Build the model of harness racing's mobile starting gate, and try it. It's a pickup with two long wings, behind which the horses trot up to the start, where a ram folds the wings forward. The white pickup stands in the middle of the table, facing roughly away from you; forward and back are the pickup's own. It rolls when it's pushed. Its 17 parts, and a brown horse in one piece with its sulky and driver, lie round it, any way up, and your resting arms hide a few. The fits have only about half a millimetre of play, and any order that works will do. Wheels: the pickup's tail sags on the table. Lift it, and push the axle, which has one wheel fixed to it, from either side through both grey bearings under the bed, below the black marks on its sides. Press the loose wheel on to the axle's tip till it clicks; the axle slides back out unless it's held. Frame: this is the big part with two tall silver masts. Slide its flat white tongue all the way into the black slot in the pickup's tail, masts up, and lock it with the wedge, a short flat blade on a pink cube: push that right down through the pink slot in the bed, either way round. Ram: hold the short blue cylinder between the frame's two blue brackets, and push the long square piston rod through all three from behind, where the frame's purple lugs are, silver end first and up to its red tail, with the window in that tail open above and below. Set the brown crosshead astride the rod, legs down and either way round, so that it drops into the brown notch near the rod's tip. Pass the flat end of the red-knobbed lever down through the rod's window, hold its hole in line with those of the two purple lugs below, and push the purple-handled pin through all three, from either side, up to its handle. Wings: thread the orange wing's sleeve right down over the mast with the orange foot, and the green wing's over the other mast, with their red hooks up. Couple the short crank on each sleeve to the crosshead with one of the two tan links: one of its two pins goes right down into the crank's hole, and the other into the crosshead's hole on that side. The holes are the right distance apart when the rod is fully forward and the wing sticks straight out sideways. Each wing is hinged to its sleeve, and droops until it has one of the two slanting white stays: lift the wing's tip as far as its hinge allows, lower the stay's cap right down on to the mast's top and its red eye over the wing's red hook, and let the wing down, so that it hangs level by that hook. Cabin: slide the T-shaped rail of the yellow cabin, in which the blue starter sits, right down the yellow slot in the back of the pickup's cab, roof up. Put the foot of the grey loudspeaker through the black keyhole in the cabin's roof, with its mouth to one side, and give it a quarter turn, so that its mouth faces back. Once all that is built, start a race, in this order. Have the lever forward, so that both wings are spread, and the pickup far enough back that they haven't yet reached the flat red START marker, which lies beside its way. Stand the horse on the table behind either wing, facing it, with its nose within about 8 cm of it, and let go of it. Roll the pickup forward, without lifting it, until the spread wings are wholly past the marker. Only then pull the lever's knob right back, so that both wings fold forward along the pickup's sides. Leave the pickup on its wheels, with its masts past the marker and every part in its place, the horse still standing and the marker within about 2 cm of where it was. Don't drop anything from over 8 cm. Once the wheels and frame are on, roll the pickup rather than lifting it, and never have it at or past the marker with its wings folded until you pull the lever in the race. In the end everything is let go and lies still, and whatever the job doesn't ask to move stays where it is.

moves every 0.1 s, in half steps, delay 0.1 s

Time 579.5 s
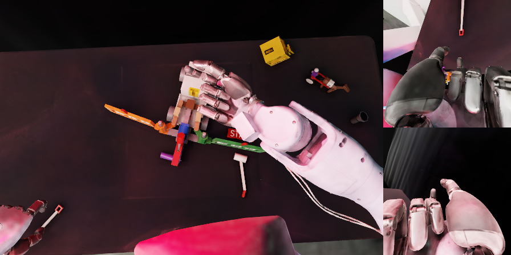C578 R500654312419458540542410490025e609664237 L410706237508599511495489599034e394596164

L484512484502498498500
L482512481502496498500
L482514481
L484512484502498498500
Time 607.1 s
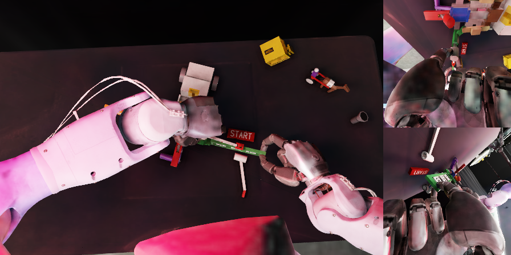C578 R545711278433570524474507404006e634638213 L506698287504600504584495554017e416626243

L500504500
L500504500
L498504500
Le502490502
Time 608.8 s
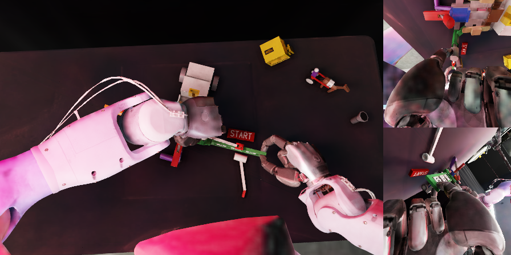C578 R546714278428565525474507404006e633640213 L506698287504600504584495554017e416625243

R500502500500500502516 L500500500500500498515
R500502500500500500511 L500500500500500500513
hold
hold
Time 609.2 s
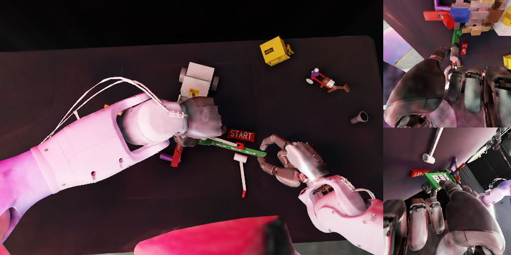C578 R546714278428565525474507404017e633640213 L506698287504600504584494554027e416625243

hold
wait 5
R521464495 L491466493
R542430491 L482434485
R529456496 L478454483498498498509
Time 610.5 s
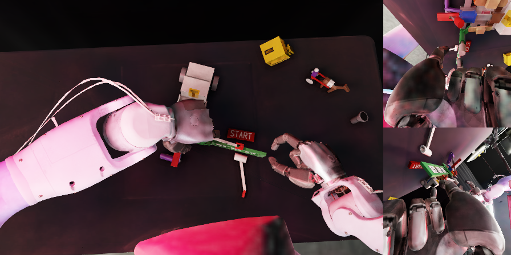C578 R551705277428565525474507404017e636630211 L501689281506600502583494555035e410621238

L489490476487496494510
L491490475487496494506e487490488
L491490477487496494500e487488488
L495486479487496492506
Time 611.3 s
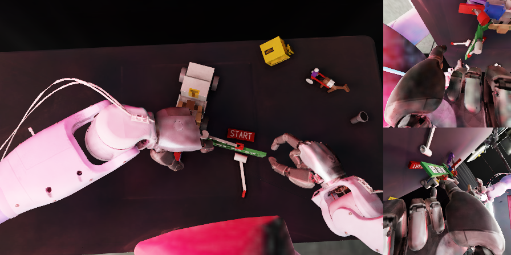C578 R551705277428565525474507404017e636630211 L498684272517597482579497561048e404620231

L498492486490498497500
L497486479487496492500
L495484477485496492500
L497484477483496492500
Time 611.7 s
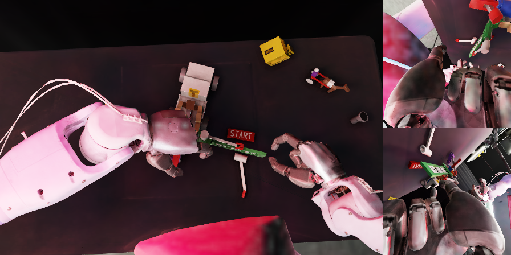C578 R551705277428565525474507404017e636630211 L498681268522594475578499563048e402620229

L498490486489496494500
L498490486489496494500
L497486479485496492500
L495484477483496492500
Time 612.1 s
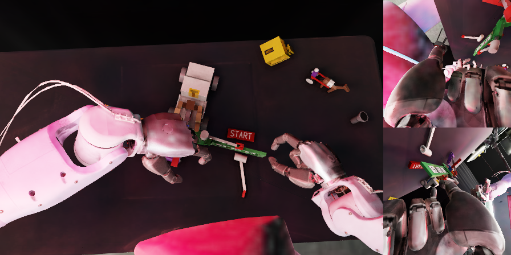C578 R551705277428565525474507404017e636630211 L497678264527590466576501565048e400621227

L495484477483496492500
L495484479481496491500
L492482481479494489500
L492480481479494489500
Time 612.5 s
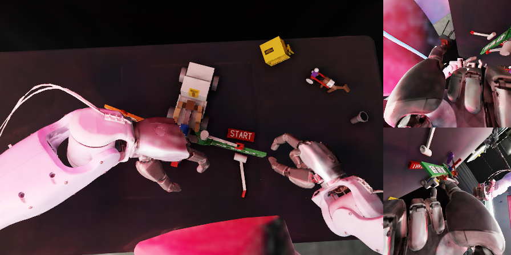C578 R551705277428565525474507404017e636630211 L497674260535583456574505567048e398621224

L496488487487498494500
L493488489485498492500
L492482485478496487500
L491484489479496489500
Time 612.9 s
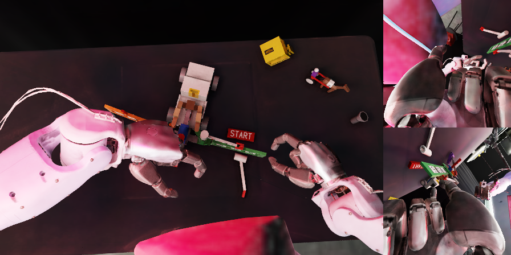C578 R551705277428565525474507404017e636630211 L495670257542573447572509569048e397622221

L491484489477496489500
L490480487474494486500
L489486488479496489500
L489486488480496487500
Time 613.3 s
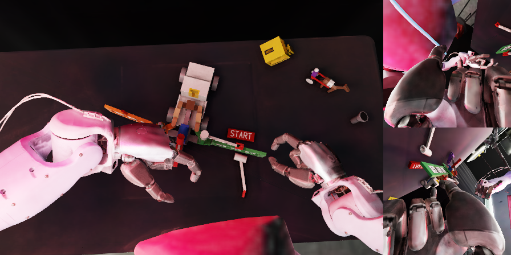C578 R551705277428565525474507404017e636630211 L493666254550560437571514569048e395623219

L490480487474494484500
L491484491479496489500
L489484492477496489500
L487480490470494486500e493522479
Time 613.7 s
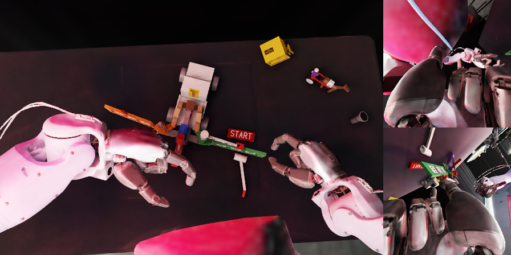C578 R551705277428565525474507404017e636630211 L491662252557544430570519569048e394625216

L491488493481496491500e494522483
L490494501481494493500
L485490506469492490500
L483492510463492489500
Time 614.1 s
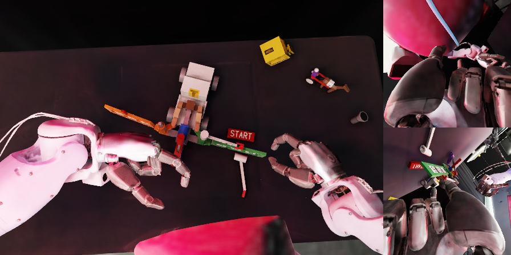C578 R551705277428565525474507404017e636630211 L489659252563526427569526568048e393628213

L482492514465492489500
L482492516465492489500e499522490
L482494516463492491500e500524486
L482496516463492491500
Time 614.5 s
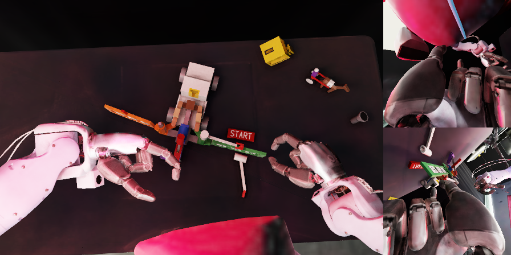C578 R551705277428565525474507404017e636630211 L485656256569500427567538564048e393630212

L481494518465490491500
L483494520467490494500
L485496520469492494500
L487496520471492494500
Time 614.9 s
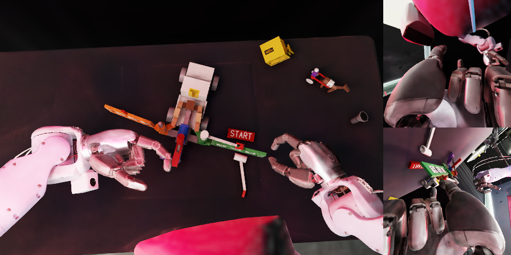C578 R551705277428565525474507404017e636630211 L481655260573478435565550557048e393632210

L489496523473490494500e499508492
L491494525474490497500e499508492
L491496523476490497500
L491496525476490497500
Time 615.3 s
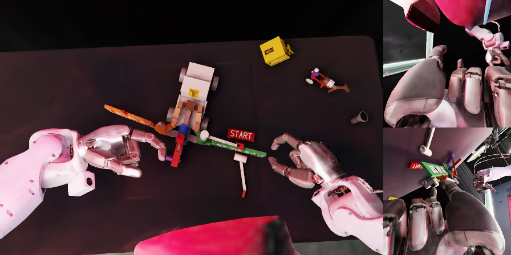C578 R551705277428565525474507404017e636630211 L479654266576463447563559551048e393633209

L493496525476490497500
L493496525476492497500
L491496525474492497500
L493496525474490495500
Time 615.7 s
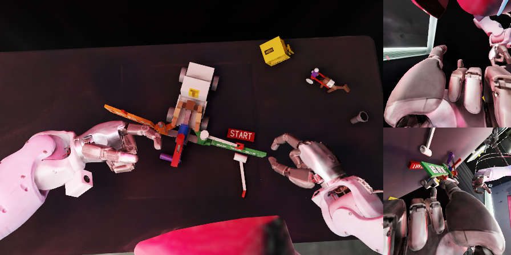C578 R551705277428565525474507404017e636630211 L477653272579453460562566543048e392632209

L493496525474488497500
L493496525472488496500
L495498526472488496500
L497500524470488496500
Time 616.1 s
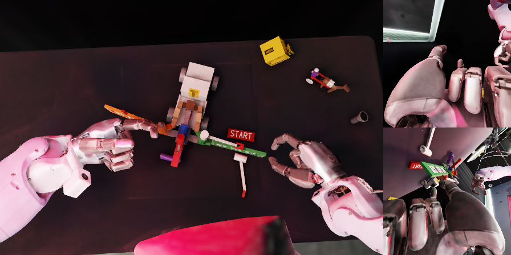C578 R551705277428565525474507404017e636630211 L476652278580444478560572535048e392630207

L497498526469488494500
L497500526467486494500
L499500526466486495500
L499500526466486495500
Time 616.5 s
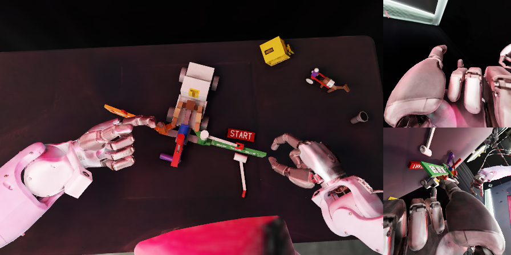C578 R551705277428565525474507404017e636630211 L475652284578438501561576523048e391629206

L499500524467486494500
L499500522467486494500
L501498520466486495500
L504498515466486495500
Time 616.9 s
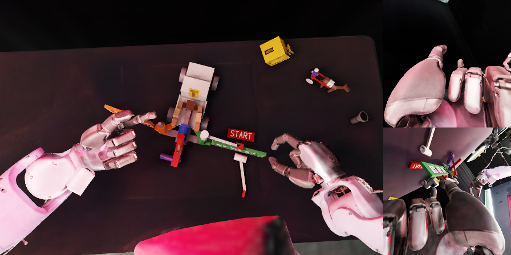C578 R551705277428565525474507404017e636630211 L475652290574438525562578509048e390627203

L507500511467486494500
L507500509465486493500
L507498509465484493500
L509498507467484494500
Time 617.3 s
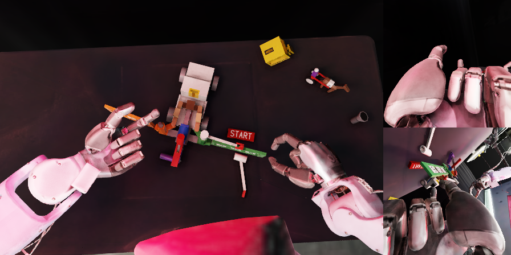C578 R551705277428565525474507404017e636630211 L476653293567445549565576495048e389626201

L509500507467486494500
L509500507467486494500
L511502506467486494500
L514510504469488494500
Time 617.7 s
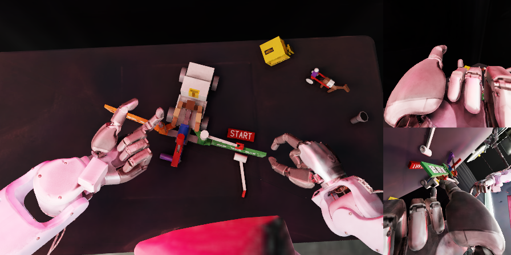C578 R551705277428565525474507404017e636630211 L478654295558457569570569484048e389625200

L516516500473488494500
L517520496476490495500
L517522496478492495500
L517522496480494495500
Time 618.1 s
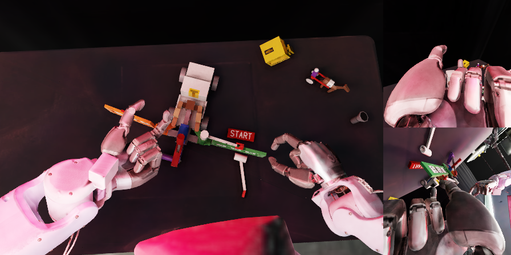C578 R551705277428565525474507404017e636630211 L481658295550470581575562477048e389625202

L517522494482494496500
L515522494484494496500
L515522494484494496500
L515524494482494496500
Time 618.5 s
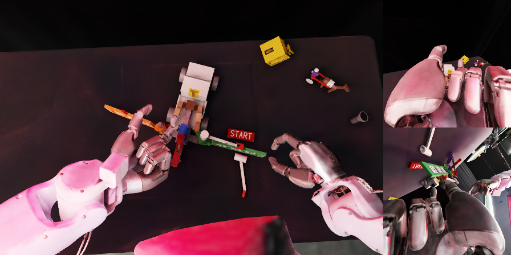C578 R551705277428565525474507404017e636630211 L484663293546479587578557473048e390626205

L515524494482494496500
L517522494484494496500
L517522494484494496500
L515522494484494496500
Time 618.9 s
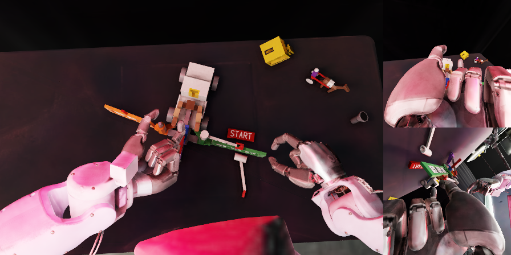C578 R551705277428565525474507404017e636630211 L487668292541489591581551470048e392628209

L515522494484494496500
L515522496483492494500
L515522496485492494500
L515522494486494496500
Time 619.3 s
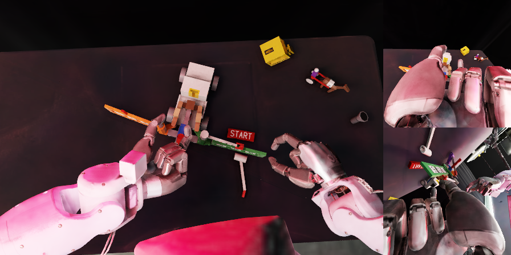C578 R551705277428565525474507404017e636630211 L490673291536499593584544468048e393630212

L515522494484496496500
L515522494484496496500
L515522494486494496500
L515522494490496497500
